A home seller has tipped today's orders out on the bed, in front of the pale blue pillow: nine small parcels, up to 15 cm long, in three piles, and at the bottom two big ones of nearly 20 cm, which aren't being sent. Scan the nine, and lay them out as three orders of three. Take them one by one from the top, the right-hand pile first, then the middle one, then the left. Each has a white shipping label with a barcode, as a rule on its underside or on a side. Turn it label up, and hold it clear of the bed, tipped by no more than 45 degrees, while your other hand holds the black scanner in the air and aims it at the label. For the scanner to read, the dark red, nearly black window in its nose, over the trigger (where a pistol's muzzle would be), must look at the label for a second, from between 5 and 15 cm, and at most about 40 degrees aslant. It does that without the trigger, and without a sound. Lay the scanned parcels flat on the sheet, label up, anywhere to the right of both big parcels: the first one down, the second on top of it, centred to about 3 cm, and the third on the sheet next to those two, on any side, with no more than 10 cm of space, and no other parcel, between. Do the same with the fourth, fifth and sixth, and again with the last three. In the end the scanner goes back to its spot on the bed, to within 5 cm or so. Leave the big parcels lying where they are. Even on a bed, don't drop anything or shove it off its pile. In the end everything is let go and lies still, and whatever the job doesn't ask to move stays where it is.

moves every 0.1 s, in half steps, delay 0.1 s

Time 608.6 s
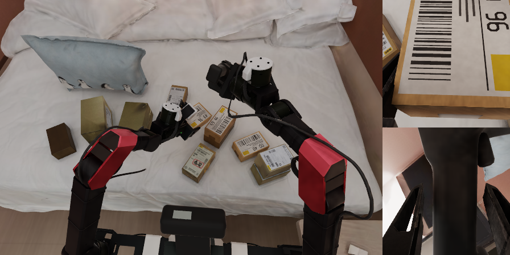C559 R519623375455527585460579453044 L499681368552555566568520429078

L526498508504494488490
L521500505503496490490
L520494510504494488490
L522492509504494488490
L522494507504496488490
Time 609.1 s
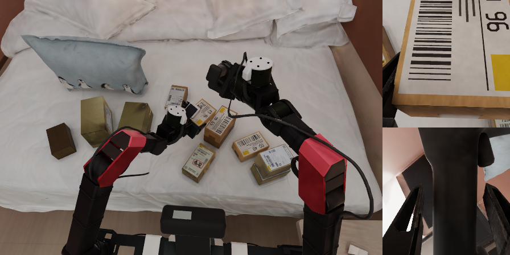C559 R519623375455527585460579453044 L504682371553547571574515435078

L520492508504496488490
L518490511505496490490
L518490509505496490490
L515490507504498492490
L510490503
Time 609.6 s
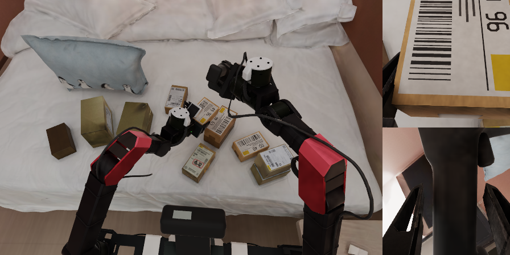C559 R519623375455527585460579453044 L507682373553542573577511438078

L507490502
L506490500
L504490501
L504492501
L504494501
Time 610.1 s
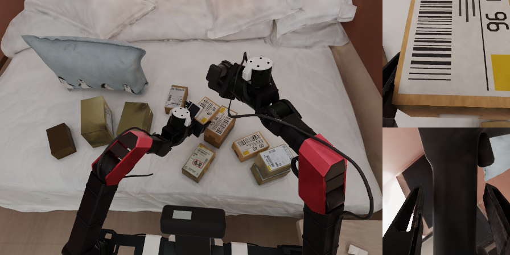C559 R519623375455527585460579453044 L508682373554541574577511438078

L502494499
hold
hold
hold
hold
